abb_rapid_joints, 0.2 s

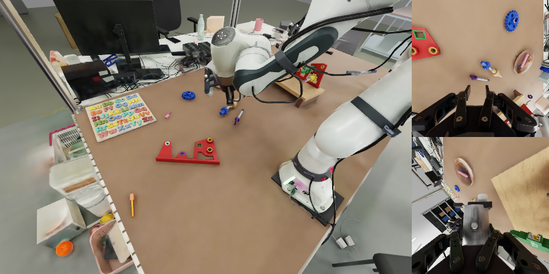R joints 17 19 14 -105 66 128 18, 515 -23 273, -13 82 -56, -54 -53 -65, 65. L joints 1 -13 16 -150 -32 132 -9, 420 559 183, 14 -44 -89, 73 -56 39, 44. Camera 4 1086 669, 47 -45 -76, -62 -78 7
T_ROB_R: MoveAbsJ [17.3,18.6,14.1,-105.1,65.7,128.1,17.9], vmax, fine, tool0;
T_ROB_R: g_MoveTo 64.8;
T_ROB_L: MoveAbsJ [1.3,-13.3,16.0,-149.7,-32.0,132.3,-9.3], vmax, fine, tool0;
T_ROB_L: g_MoveTo 43.5;

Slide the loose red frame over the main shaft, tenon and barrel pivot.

T_ROB_R: MoveAbsJ [16.1,17.8,13.7,-107.3,70.1,127.1,26.5], vmax, fine, tool0;
T_ROB_R: g_MoveTo 24.4;
T_ROB_L: MoveAbsJ [4.3,-10.8,15.5,-149.5,-28.2,134.5,-21.4], vmax, fine, tool0;
